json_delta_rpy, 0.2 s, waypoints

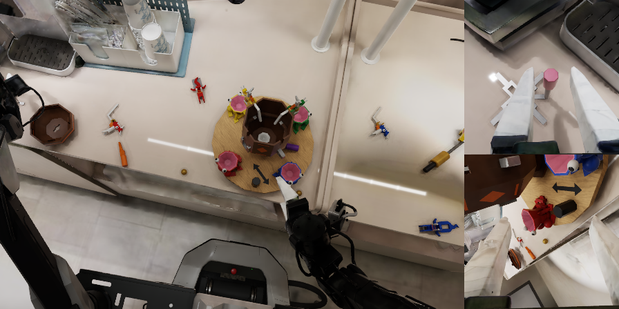R 323 -64 120, 71 40 -58, -50 -28 -82, 70. L 501 692 86, 62 59 -53, 69 -72 0, 34. Camera 164 24 935, 27 5 -96, 17 -99 0

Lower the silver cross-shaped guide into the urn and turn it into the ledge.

{"right": {"position": {"x": 0.0, "y": -0.1, "z": 0.0}, "grip": 0.72}, "left": {"position": {"x": 0.3, "y": 0.0, "z": -3.9}, "rotation": {"roll": -0.1, "pitch": 0.5, "yaw": 0.1}}}
